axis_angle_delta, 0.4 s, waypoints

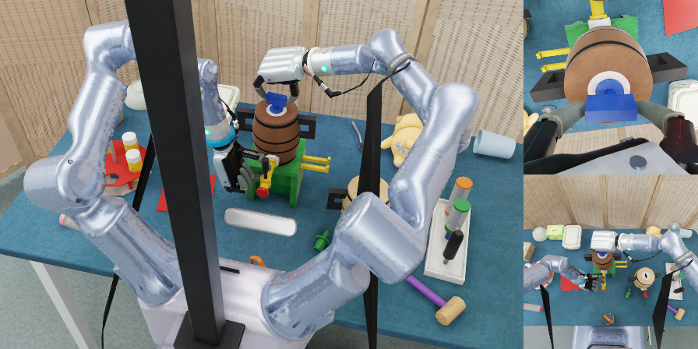R 491 24 313, 15 3 -99, 11 99 5, 45, tips 3 67 133, 5 133 140, -7 87 84, -25 86 81, -44 91 80. L 393 19 168, 19 -95 -26, -5 26 -97, 18, tips 0 72 134, 1 115 142, 11 83 87, 29 84 82, 48 90 80. Camera -438 -171 1050, 67 17 -72, 24 -97 0

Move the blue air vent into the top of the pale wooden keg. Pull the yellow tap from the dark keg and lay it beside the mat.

right position: 0.0 -0.3 -0.1; rotation: -0.03 -0.02 -1.00 17.6; gripper: 3.5
left position: 0.0 0.0 0.0; rotation: -0.34 -0.07 -0.94 0.1; gripper: 1.1; thumb: 0.0 0.0 0.0; index: 0.0 0.1 0.0
